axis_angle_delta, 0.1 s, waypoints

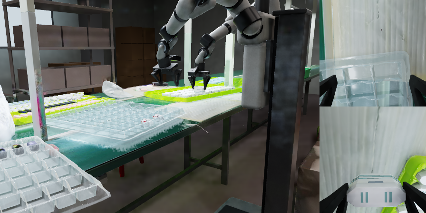R 322 -55 91, -1 1 -100, 99 12 0, 65. L 330 214 142, 1 -34 -94, -100 -1 -1, 89. Camera -451 1287 304, 60 -77 -20, -79 -61 -1

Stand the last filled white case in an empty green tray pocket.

right position: 6.1 -10.2 0.1; rotation: -0.13 -0.11 -0.99 3.1; gripper: 2.4
left position: 0.0 0.0 0.0; rotation: -0.36 -0.27 -0.89 0.9; gripper: 9.0
